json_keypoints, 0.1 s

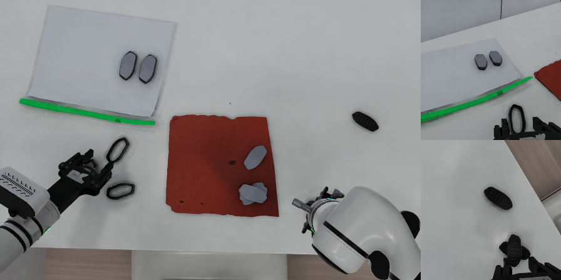R 222 -278 45, 0 0 -100, -89 45 0, 30. L 303 151 58, 61 -31 -73, -46 -89 0, 42. Camera 282 -191 843, 9 14 -99, 3 -99 -14
{"right": {"points": [221.8, -278.1, 165.2, 244.6, -289.1, 45.2, 199.6, -266.2, 45.2]}, "left": {"points": [230.0, 188.3, 145.8, 288.4, 123.3, 57.9, 317.0, 178.6, 58.0]}}

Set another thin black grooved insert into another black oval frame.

{"right": {"points": [221.8, -278.2, 165.1, 245.1, -289.4, 45.1, 198.9, -266.0, 45.1]}, "left": {"points": [222.5, 192.5, 142.9, 279.0, 125.5, 55.1, 309.4, 180.7, 55.2]}}
